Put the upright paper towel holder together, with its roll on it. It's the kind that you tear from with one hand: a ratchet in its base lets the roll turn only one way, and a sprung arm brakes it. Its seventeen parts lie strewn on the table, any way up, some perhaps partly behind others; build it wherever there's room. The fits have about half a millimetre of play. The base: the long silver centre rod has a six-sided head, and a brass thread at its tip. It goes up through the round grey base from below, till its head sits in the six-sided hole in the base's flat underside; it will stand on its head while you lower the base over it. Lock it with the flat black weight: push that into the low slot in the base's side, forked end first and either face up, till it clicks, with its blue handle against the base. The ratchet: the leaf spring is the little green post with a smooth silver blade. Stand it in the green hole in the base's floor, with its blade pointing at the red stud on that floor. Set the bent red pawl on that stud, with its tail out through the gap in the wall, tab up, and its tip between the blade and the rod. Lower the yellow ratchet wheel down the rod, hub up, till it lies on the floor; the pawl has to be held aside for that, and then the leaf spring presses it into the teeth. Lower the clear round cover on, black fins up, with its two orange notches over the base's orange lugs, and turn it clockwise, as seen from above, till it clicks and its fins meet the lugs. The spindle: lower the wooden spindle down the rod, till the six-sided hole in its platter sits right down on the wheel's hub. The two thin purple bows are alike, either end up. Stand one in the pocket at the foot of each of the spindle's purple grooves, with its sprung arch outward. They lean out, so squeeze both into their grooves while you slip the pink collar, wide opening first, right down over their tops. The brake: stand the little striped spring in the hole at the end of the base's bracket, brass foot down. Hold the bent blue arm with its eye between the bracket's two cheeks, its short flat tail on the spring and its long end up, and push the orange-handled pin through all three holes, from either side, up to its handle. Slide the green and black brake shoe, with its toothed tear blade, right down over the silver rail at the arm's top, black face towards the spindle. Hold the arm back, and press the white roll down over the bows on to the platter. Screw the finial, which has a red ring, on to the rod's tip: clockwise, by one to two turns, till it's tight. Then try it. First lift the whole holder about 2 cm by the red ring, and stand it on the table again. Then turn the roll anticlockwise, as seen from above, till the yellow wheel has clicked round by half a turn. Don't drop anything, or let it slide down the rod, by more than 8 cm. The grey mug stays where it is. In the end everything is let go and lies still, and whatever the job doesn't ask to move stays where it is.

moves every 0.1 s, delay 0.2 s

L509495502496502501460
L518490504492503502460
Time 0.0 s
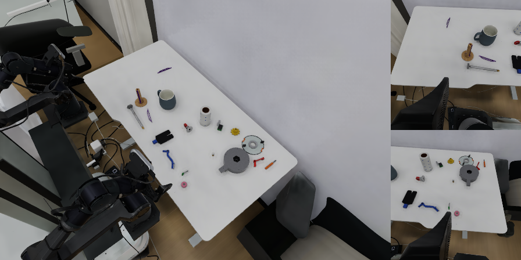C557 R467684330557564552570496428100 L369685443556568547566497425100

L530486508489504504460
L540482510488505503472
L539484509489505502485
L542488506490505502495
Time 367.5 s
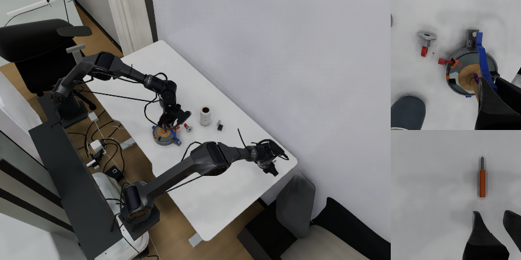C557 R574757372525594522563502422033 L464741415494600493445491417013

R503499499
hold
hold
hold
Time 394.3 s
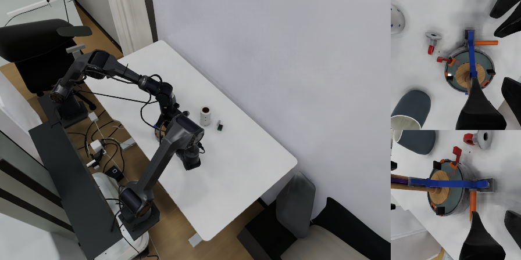C557 R476762400472568568569563465037 L464736414501600501444502417033

R564485531501499470500 L499497499
R565487531499500471500 L499497499
R564489531497500471500 L499497499
R563494530496500473500 L500498499
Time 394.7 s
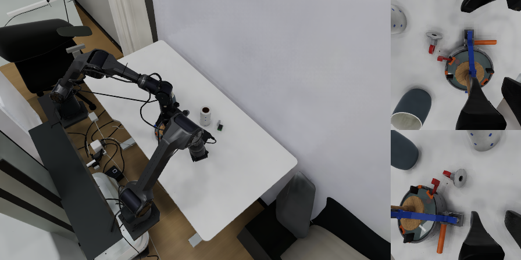C557 R496760408494574567586538467037 L463736414501600502444502417033

R562498528494500474500 L501498499
R552502523494500479500
R543502519494501483500
R526500512496501490500
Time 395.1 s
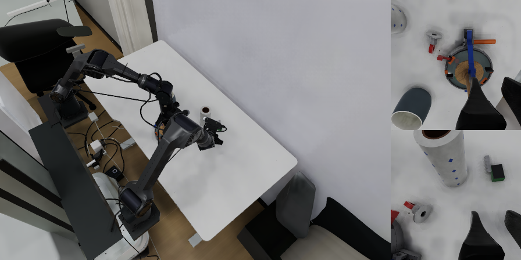C557 R516760417515576563594509466037 L463735414500600502444501417033

R513498508498500495500
R504497505
R502496505
R502495505
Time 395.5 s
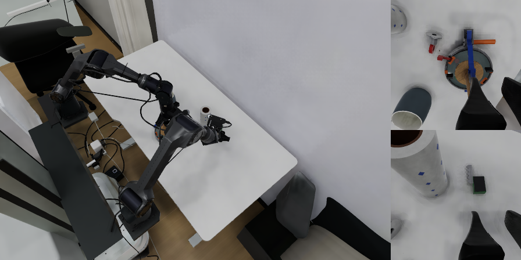C557 R522761419522577559594500465037 L463735414500600502444501417033

R501496505
R501496504
R501497503
R501498502
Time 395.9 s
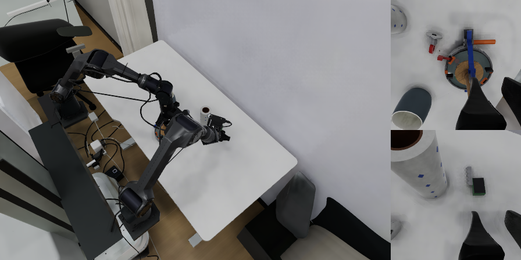C557 R522761420522577560594500466037 L463735414500600502444501417033

hold
hold
hold
hold
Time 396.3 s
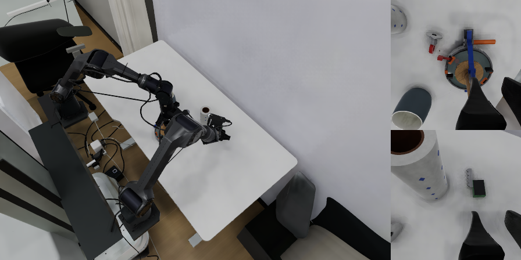C557 R523760420522577560594500466037 L463735414500600502444501417033

R502502506
R505505513
R506510519
R506513519
R505514515
R504513511
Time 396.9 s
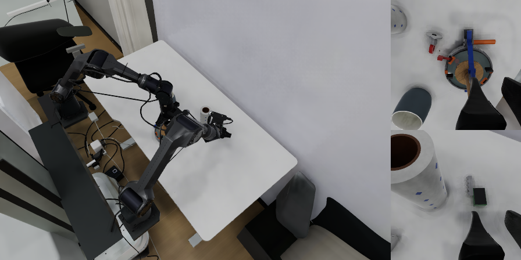C557 R525762426522576561594500466037 L463735414500600502444501417033

R503512509
R503510507
R502509506
R501507504
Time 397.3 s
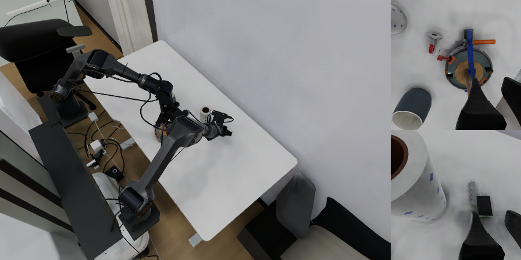C557 R526766430522576561594500466037 L463735414500600502444501417033

R501507504
R501508504
R502509504
R501507502
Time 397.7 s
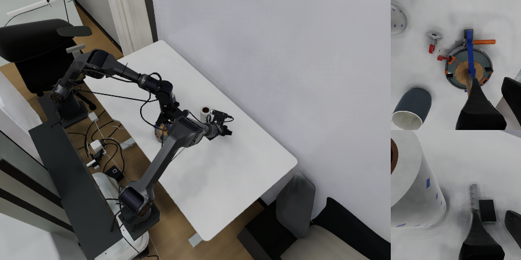C557 R527767431522576561594500466037 L463735414500600502444501417033

R501505500
R500503499
R500502499
R500502499
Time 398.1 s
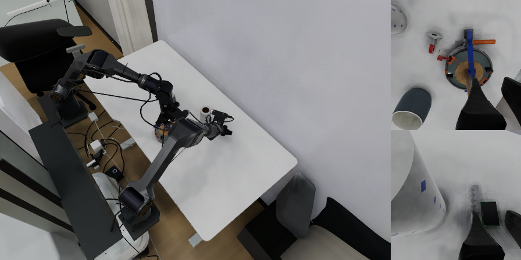C557 R527769432522576561594500466037 L463735414500600502444501417033

R500502499
R500502499
hold
R500500499501500500462
R500500500501500500462
R500500500501500500477
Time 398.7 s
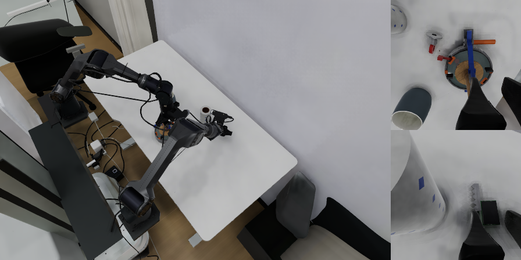C557 R527769432522577560594500466023 L463735414500600502444501417033

R499500500500500500479
R498500500500499500479
R499500499500499500479
hold
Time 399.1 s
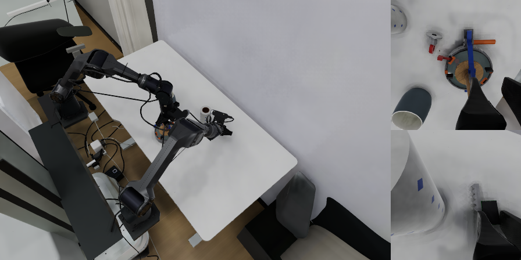C557 R527769432523576560594499466021 L463735414500600502444501417033

hold
hold
hold
hold
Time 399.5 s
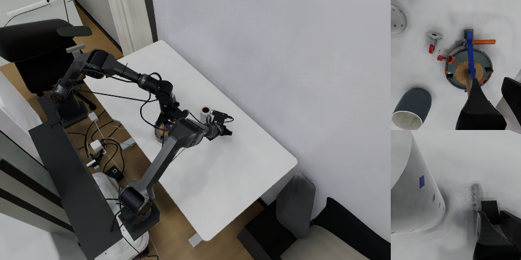C557 R527769432522576560594499466021 L463735414500600502444501417033

hold
R499495497
R499491494500501500490
R497489487501503500490
R497487483502505499490
